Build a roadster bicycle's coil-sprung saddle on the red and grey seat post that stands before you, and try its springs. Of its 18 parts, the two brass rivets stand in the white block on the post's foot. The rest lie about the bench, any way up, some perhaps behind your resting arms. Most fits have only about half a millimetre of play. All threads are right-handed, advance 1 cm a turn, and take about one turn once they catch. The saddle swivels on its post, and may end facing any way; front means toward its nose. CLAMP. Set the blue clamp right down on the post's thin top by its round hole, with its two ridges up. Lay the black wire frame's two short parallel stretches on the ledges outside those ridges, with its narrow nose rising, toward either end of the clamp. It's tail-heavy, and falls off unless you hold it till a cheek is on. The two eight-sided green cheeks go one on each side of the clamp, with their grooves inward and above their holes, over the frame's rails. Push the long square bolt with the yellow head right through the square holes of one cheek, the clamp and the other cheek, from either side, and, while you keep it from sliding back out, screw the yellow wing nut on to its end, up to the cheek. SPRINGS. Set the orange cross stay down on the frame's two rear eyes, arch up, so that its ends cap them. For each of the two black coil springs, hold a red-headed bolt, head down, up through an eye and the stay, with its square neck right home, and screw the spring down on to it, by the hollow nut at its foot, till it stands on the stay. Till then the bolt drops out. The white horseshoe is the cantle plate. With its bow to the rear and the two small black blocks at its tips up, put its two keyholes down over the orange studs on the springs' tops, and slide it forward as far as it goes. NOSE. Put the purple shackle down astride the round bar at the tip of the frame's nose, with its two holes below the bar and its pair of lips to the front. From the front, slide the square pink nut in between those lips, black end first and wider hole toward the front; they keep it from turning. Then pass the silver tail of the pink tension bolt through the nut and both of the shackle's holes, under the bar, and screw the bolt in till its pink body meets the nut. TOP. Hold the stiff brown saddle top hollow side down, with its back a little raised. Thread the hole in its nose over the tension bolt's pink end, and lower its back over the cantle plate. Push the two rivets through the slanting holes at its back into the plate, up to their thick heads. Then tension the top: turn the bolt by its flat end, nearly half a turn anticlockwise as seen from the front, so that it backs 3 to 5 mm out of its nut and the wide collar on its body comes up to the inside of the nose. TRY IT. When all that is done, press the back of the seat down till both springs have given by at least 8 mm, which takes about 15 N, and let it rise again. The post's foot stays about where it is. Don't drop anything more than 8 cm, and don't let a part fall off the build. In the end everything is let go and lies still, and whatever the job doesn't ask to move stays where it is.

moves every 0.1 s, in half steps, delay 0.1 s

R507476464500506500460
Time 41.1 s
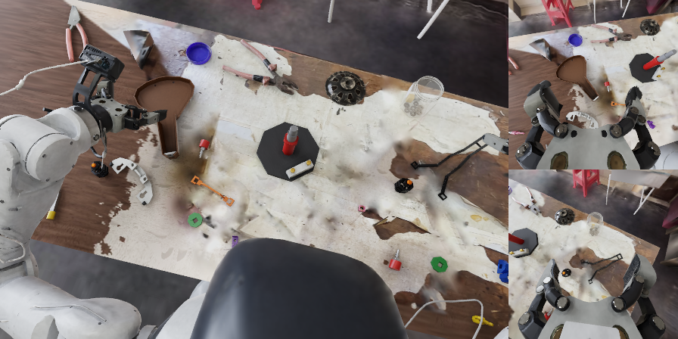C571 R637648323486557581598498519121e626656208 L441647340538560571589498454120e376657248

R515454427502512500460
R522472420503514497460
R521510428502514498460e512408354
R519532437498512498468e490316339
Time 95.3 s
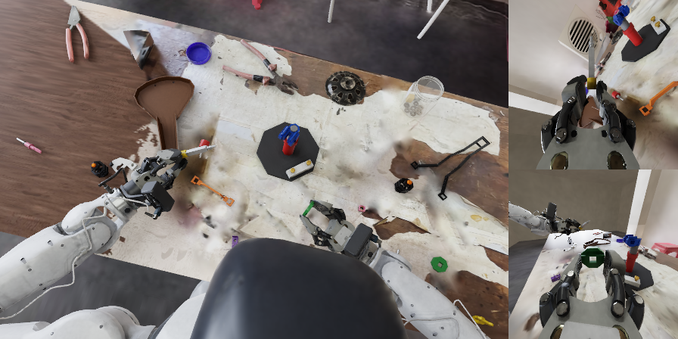C571 R530674285424475559562499579040e625664190 L460672316575501566536582457016e367633222

L548508488514518507490
L548508486514518507490
L560506483521520510490
L550506485516516507490
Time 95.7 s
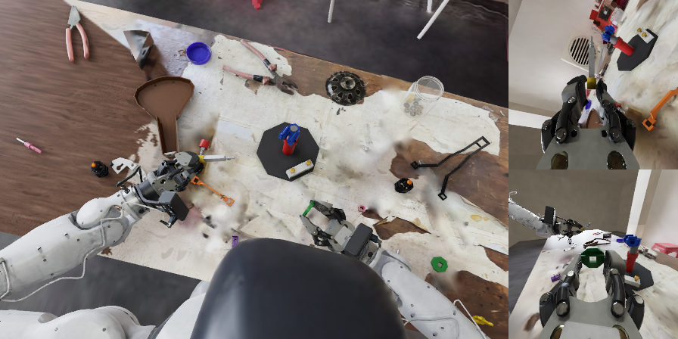C571 R530674286424475559562499579040e625664190 L470673313583498556527589463016e368634231

L548506488516516507490
L560508485521520510490
L550506487514518507490
L548506488514518507490
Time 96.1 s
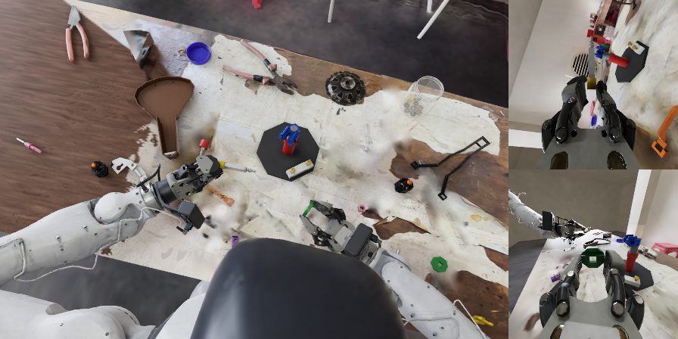C571 R530674286424475559562499579040e625664190 L481674310590496544518594472016e370634243

L560504485522520509490
L548500488518516506490
L547502488515516505490
L551502489518516506490
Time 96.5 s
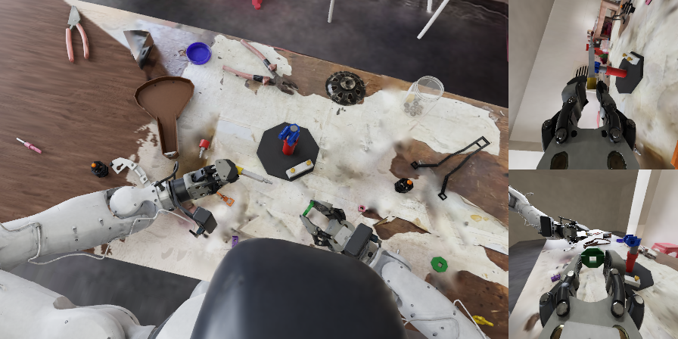C571 R530674286424475559562499579040e625664190 L492675307595497532510598482016e374635252

L551502489516516507490e520516535
L527500494509510504490e509516514
L520504496505508503490
L523506495507508505490
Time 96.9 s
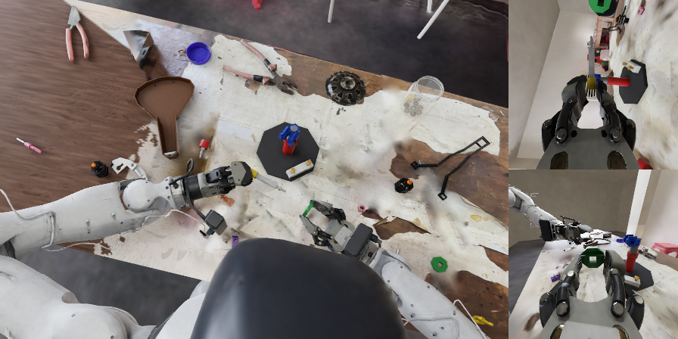C571 R530674286424475559562499579040e625664190 L499675305597497523505599491016e377637259

L525502495509508504490
L520500496507506505490
L516500499507504503490
L514500499504504501490
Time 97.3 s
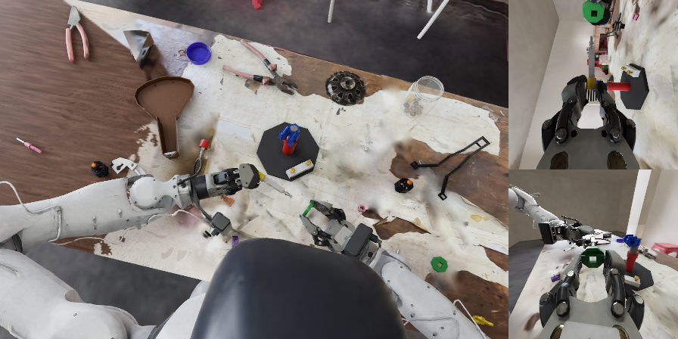C571 R530674286424475559562499579040e625664190 L504676303598499518502600496016e379637262

L512500499504504501490
L512500497505504503490
L512500499505504503490
L508500500
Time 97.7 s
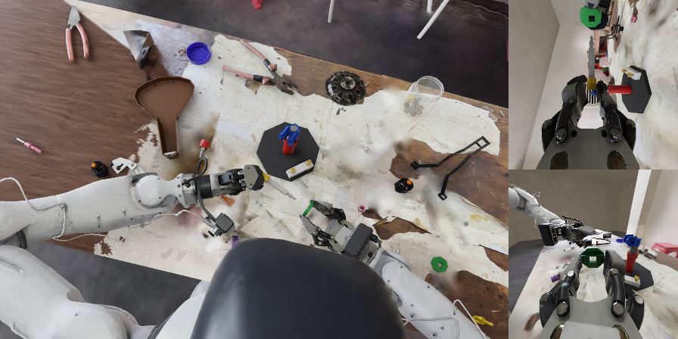C571 R530674286424475559562499579040e625664190 L506676303599500515500600499016e381637264

L504500501
hold
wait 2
R493500508
R486500513498500502490
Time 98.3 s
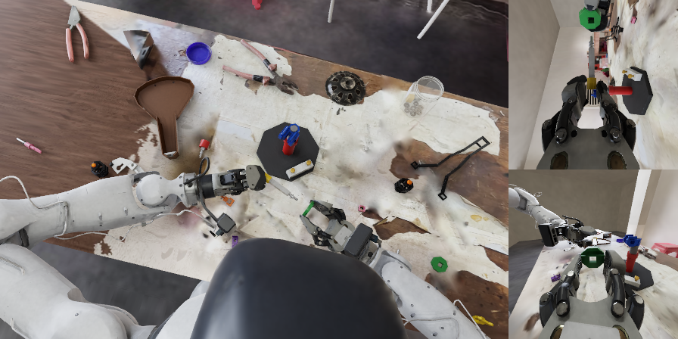C571 R530674286424475559562499579040e625664190 L507676303599500514500600499016e381637265

R487500515
R493500508
R493500508498500500490
R490500510497500503490
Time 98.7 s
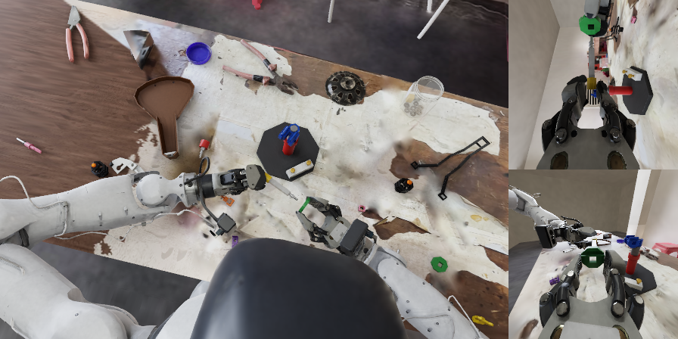C571 R528674288424474560562501579040e624667192 L507676303599500514500600499016e381637265

R490500510
R490502510497500503490
R493500508
R497500503
